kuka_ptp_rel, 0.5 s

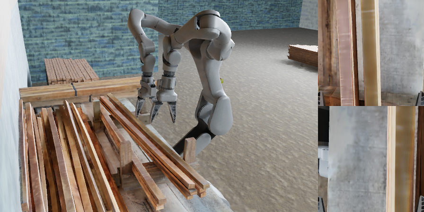R joints 51 -39 -129 -143 96 -61 -6, 145 -130 168, 3 0 -100, 100 6 3, 119. L joints -69 50 132 -151 -99 64 3, 163 166 243, 14 0 -99, -99 -2 -14, 119. Base. Camera 756 1647 908, -34 -88 -34, -93 36 0

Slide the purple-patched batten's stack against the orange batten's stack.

R: PTP_REL {A1 5.79, A2 -10.87, A3 -11.91, A4 -13.07, A5 -4.39, A6 -0.32, A7 -7.69}
R: GRIP(120.0)
L: PTP_REL {A1 8.17, A2 -9.56, A3 6.67, A4 -5.72, A5 -14.44, A6 -12.96, A7 27.43}
L: GRIP(119.9)
